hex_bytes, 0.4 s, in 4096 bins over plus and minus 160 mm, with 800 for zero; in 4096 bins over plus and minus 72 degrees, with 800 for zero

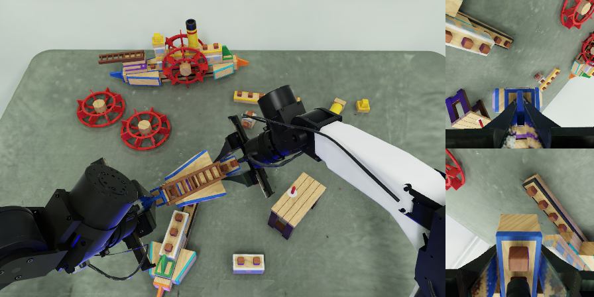R -2 576 349, -71 70 4, 42 47 -78, 31. L -118 489 236, 26 74 62, -42 -49 77, 6. Camera 715, 0 82 57, 100 0 0

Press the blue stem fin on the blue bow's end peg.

8078037FE803802803FFF8197E687280A7F0801FFF
